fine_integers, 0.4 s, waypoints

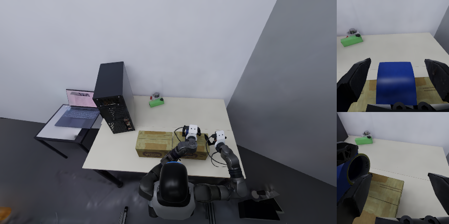R 355 -244 256, 91 26 -33, 27 -96 -1, 83. L 387 -109 274, 95 -8 -29, -9 -100 0, 83. Camera -127 14 1055, 64 4 -77, 5 -100 -1
35458,-24429,25615,-24079,-3285,-17130,8314,38667,-10949,27383,24832,-1117,18382,8306

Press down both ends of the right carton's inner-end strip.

35453,-24175,25623,-24077,-3245,-17145,8360,39104,-3375,26726,23642,-6509,15158,992
